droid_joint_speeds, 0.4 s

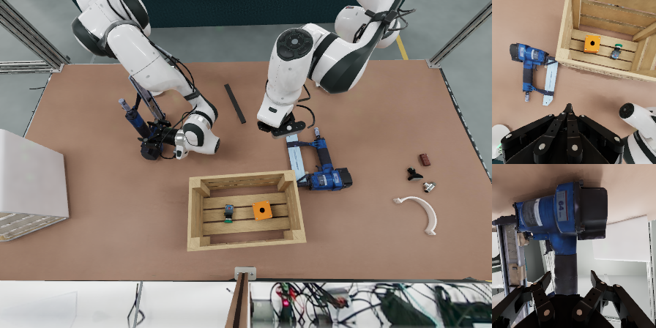R joints 28 40 13 -105 -44 62 -10, 386 -448 172, -24 -97 -6, 96 -25 11, 86. L joints -30 14 -13 -95 4 108 -59, 479 117 316, -1 0 -100, 27 -96 0, 0. Camera 824 27 937, -34 -2 -94, 0 100 -2

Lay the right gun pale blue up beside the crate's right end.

[-0.08, -0.52, 0.15, -0.15, 0.11, 0.08, -0.27, 0.05, 0.00, 0.00, 0.00, 0.00, 0.00, 0.00, 0.00, 1.00]
